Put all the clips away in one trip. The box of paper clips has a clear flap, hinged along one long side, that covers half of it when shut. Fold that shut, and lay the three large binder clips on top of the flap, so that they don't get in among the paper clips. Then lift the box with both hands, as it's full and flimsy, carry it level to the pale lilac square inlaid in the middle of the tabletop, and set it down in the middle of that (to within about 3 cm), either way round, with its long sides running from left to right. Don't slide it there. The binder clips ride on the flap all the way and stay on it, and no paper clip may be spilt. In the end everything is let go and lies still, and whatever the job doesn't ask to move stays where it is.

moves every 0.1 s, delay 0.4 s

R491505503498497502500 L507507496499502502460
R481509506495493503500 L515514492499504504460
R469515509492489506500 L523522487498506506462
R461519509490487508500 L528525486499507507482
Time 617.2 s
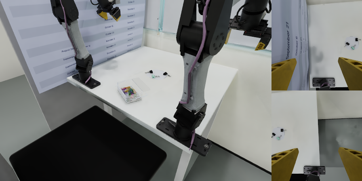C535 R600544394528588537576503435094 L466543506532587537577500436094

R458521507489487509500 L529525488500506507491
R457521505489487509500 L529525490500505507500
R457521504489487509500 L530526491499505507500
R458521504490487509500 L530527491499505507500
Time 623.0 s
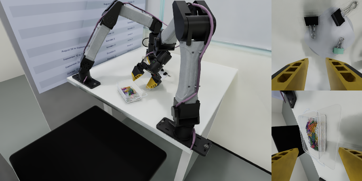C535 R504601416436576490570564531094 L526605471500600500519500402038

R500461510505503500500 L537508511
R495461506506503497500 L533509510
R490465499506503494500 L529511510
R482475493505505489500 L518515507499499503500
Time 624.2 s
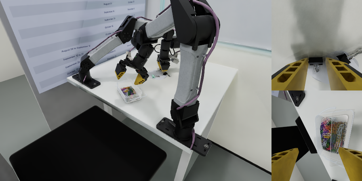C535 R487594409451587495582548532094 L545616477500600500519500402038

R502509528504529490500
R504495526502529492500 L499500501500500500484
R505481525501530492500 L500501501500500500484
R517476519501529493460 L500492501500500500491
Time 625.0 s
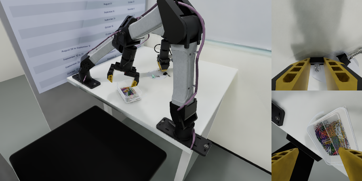C535 R482598414476597508597524492085 L545616477500600500519500402028

R549490499503523497493 L477463468500496499500
R548493498503522497500 L481458466501496495500
R548495498503522497500 L484460467502495493500
R549494499503522497500 L484468468502494493500
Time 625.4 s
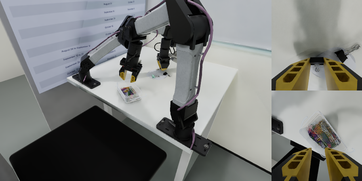C535 R493594413480598509593522471028 L543614475497600499520500402027

R549495499503522497500 L483474468502493494500
R549496498503522497500 L482478467501493494500
R548496496503522497500 L482478467501493493500
R548496495503521497500 L482477467501493493500
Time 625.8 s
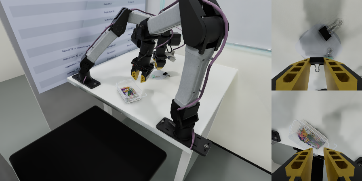C535 R506593411482598511586521453024 L535606464494600499522500402027

R548497495503521497500 L482477467501493493500
R548498495502520497500 L482479466501493493500
R547498494502520498500 L480481466501493494500
R546498494502520498500 L479483466500493494500
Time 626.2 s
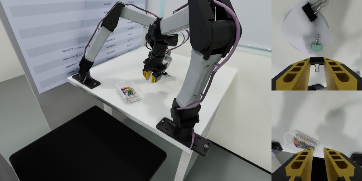C535 R520593409484598513574520436024 L527603453494600500526501403027

R545498492502519498500 L479483467500492494500
R539498493502515498500 L478484467500492495500
R534498494502513498500 L479485467500492495500
R522498496502508497500 L478487466500492495500
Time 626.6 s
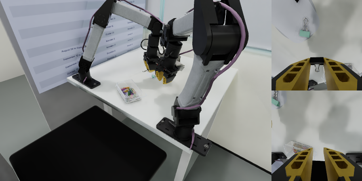C535 R535593407488598516559520421024 L520600442495600501530502405027

R513498498502504497500 L476488466500492495500
R507498499502501497500 L476489467499492495500
R507498500502501497500 L479490470499492495500
R506498500502501497500 L485491478499493495500
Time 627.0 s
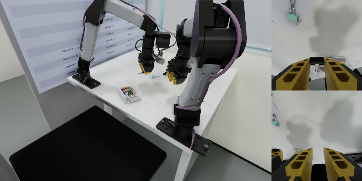C535 R547593405490598517544520412024 L513597431496600502534503406027

R506498500502501497500 L488493482499493495500
R506498500502501497500 L489495485499494496500
R505499501502501497500 L489495487499495496500
R505500501501501497500 L490494488499496496500
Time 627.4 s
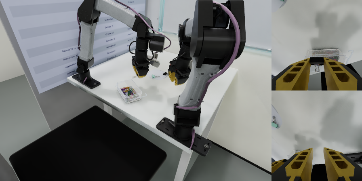C535 R548593404489598517543520412024 L506596420496600502537503407027

R504501500 L492494491499496496500
R503500500 L495496494498497495500
L498499498498498495500
L499501500498498496500
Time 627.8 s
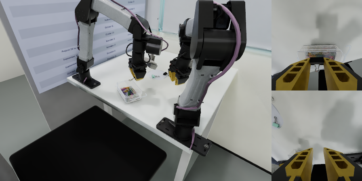C535 R548592404490598518543521412024 L502597415496600502541504409027

L500501499498499496500
L501500499499499496500
L500498500499499496500
L500497500499499496500
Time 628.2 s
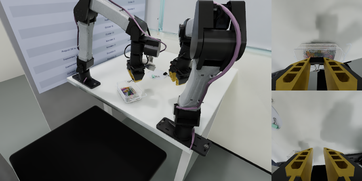C535 R549592404492598518543520412024 L501598413496600502542504410027

L499496500499499497500
L499496500499500497500
L499495500499500497500
L499495500499500497500
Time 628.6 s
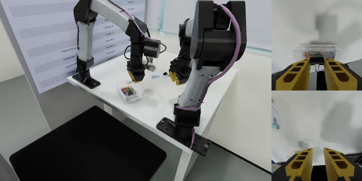C535 R549592404492598518543520412024 L501599413497600502543503410027

L499495500499500497500
L500495500
L500497500
hold
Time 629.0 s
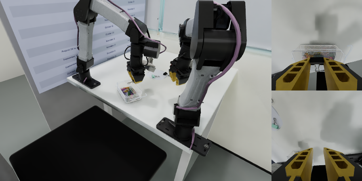C535 R549592404492598518543520412024 L501600413498600502543503410027

hold
hold
hold
hold
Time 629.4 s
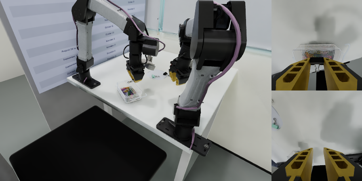C535 R549592404492598518543520412024 L501598413500600501543500410027

R500501509500493499514 L498507499501502500500
R500502518500485497514 L496513498500504500500
R500503526500478495508 L496516498500503500500
R501501532501474494500 L499515498
R501500534501471494500 L503511498
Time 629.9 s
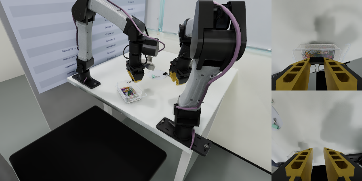C535 R549592404492598518543520412027 L501599413500600501543500410027

R500500533501470493500 L504510498
R500501532501469493500 L504506499500502499514
R499501531500469494500 L503503499500502500508
R499501531500469494500 L502494500
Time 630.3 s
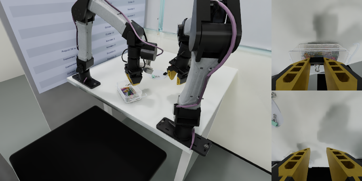C535 R549594410492598516557517420038 L499603412499600501542501409027

R499501531499469494500 L501486500
R498502528499468494500 L501474500
R499503528498468494500 L502463500
R499503527498468495500 L493466510499502500488
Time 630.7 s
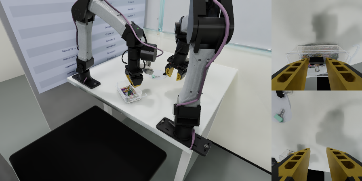C535 R549594420493599514577514438038 L499604412501600501542500409037

R498504526497468495500 L483474521498502500488
R497504525496468495500 L473485531498502501493
R497505525496468495500 L470494537498501502500
R497505524496468496500 L471499536497502502500
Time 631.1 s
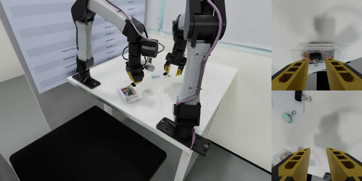C535 R549594431494599514592511461038 L501598412502600500542499409033

R497506523495468496500 L473500533496503501500
R497506523495468496500 L474500532495504500500
R496507523495468496500 L475500531495504500500
R495508522494468497500 L475501530495505500500
